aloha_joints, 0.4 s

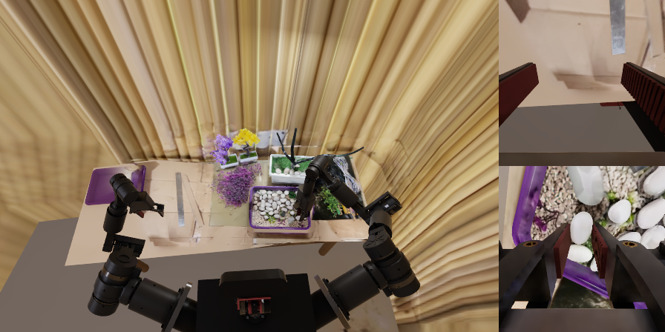R joints -61 61 79 -101 58 116 -60, 376 -263 43, -16 3 -99, 93 34 -14, 23. L joints 50 72 -96 -113 -48 142 -49, 377 457 173, 1 -3 -100, -1 -100 3, 86. Camera -118 3 1385, 52 -1 -85, -5 -100 -2
[0.875, 1.260, -1.672, -1.979, -0.835, 2.472, -0.854, 1.00, -1.068, 1.072, 1.387, -1.767, 1.019, 2.027, -1.041, 0.27]

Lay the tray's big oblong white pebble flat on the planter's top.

[0.875, 1.260, -1.672, -1.979, -0.835, 2.472, -0.854, 1.00, -1.048, 1.066, 1.402, -1.768, 1.038, 2.056, -1.026, 0.00]
